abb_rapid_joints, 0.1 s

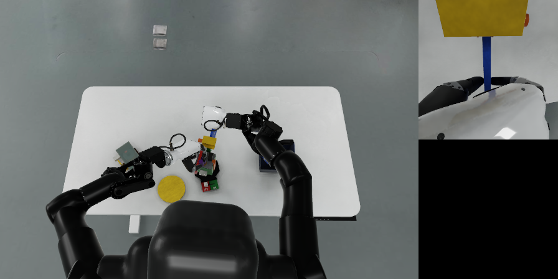R joints 83 -3 -21 33 -115 -11 29, 550 -52 131, 20 -4 -98, 28 96 1, 7, tips -20 121 199, -21 156 219, -32 110 174, -53 115 167, -72 125 156. L joints -51 24 -25 -92 82 -15 21, 372 -6 177, -35 -63 -70, 88 -48 -1, 12, tips 30 118 189, 33 168 199, 39 126 149, 60 131 142, 82 135 135. Camera 15 -40 1221, 40 1 -92, -2 -100 -2
T_ROB_R: MoveAbsJ [82.7,-3.3,-20.6,33.4,-115.5,-11.4,28.6], vmax, fine, tool0;
T_ROB_R: g_MoveTo 6.7;
T_ROB_R: Set_thumb [-19.8,121.0,198.5];
T_ROB_R: Set_index [-20.6,156.2,218.9];
T_ROB_R: Set_middle [-31.6,109.7,174.1];
T_ROB_R: Set_ring [-52.9,115.2,167.2];
T_ROB_R: Set_little [-72.0,125.0,156.4];
T_ROB_L: MoveAbsJ [-50.8,23.8,-24.5,-91.5,82.1,-15.0,20.5], vmax, fine, tool0;
T_ROB_L: g_MoveTo 11.9;
T_ROB_L: Set_thumb [30.3,118.3,189.3];
T_ROB_L: Set_index [32.8,167.6,199.0];
T_ROB_L: Set_middle [38.7,126.3,148.5];
T_ROB_L: Set_ring [60.3,130.7,141.8];
T_ROB_L: Set_little [81.5,134.5,135.4];

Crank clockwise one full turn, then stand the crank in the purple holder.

T_ROB_R: g_MoveTo 0.0;
T_ROB_R: Set_thumb [-19.6,120.1,199.0];
T_ROB_R: Set_index [-20.7,155.9,218.9];
T_ROB_R: Set_middle [-31.6,109.7,174.0];
T_ROB_R: Set_ring [-52.9,115.2,167.1];
T_ROB_L: MoveAbsJ [-50.9,24.2,-24.7,-90.4,82.0,-15.3,19.8], vmax, fine, tool0;
T_ROB_L: g_MoveTo 0.0;
T_ROB_L: Set_thumb [30.3,118.1,189.3];
T_ROB_L: Set_index [32.8,167.7,199.0];
